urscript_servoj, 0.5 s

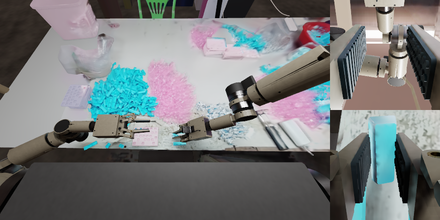R joints 17 96 113 94 -84 -17 1, 286 -48 74, -4 63 -78, 100 3 -2, 16. L joints 52 58 -27 -102 47 -31 96, 292 75 230, 1 -100 0, 100 1 0, 29. Base. Head 0 66. Camera 173 2 639, 41 0 -91, 0 -100 -1
servoj([0.3004, 1.6806, 1.9745, 1.6450, -1.4743, -0.2902, 0.0228]) # right
rq_move(201) # right
servoj([0.9055, 1.0156, -0.4698, -1.7829, 0.8137, -0.5406, 1.6752]) # left
rq_move(156) # left
set_base([0.000, 0.000, 0.0000])
set_head([-0.0005, 1.1509])

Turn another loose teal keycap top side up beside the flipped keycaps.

servoj([0.3507, 1.7330, 1.9819, 1.6464, -1.4034, -0.1064, 0.0324]) # right
rq_move(216) # right
rq_move(151) # left
set_base([0.000, 0.000, 0.0003])
